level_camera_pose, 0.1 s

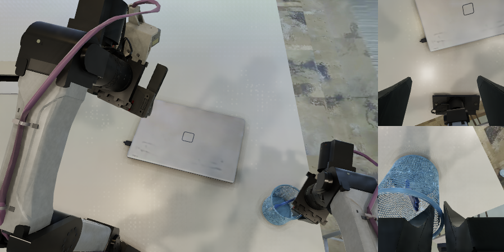R 279 731 144, 10 99 13, 80 0 -60, 12. L -121 489 324, 21 87 44, 89 1 -46, 87. Camera 807, 0 88 48, 100 0 0
R570683286510599513580500440012 L470622331521587544589501454087

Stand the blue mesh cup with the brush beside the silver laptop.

R570680286510599513580500440000 L470624332522588542589499454087
